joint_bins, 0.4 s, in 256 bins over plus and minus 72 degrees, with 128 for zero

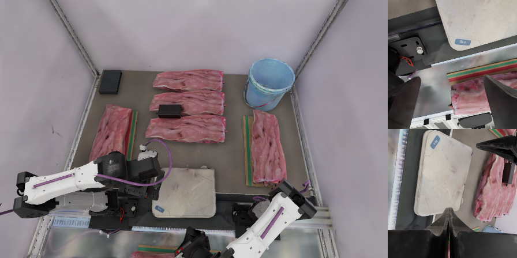R joints 133 88 83 -74 49 10, -86 -29 229, 44 61 -65, 70 22 68, 0. L joints -73 63 65 -83 -4 -61, 35 140 177, 11 -14 -98, -20 -97 11, 91. Camera -110 -48 968, 47 2 -88, 4 -100 0

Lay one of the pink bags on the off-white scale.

149 161 149 131 132 123 1 91 158 137 143 131 92 253
